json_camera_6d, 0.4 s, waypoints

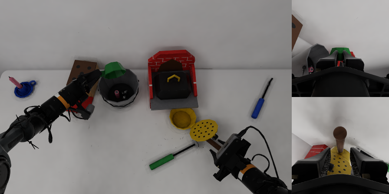R 236 167 710, -29 -30 91, -60 79 7, 35. L -160 -72 708, 64 -62 45, 34 -30 -89, 11. Camera 776, 0 -44 -90
{"right": {"position": [0.236, 0.167, 0.710], "rotation": [0.743, 0.526, 0.413, -0.604, 0.794, 0.074], "gripper": 0.035}, "left": {"position": [-0.160, -0.072, 0.708], "rotation": [-0.687, -0.726, -0.021, 0.342, -0.297, -0.891], "gripper": 0.011}}

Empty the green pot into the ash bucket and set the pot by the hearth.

{"right": {"position": [0.235, 0.167, 0.709], "rotation": [0.742, 0.526, 0.415, -0.604, 0.793, 0.077], "gripper": 0.036}, "left": {"position": [-0.155, -0.039, 0.697], "rotation": [-0.799, -0.550, 0.242, 0.113, -0.534, -0.838], "gripper": 0.000}}
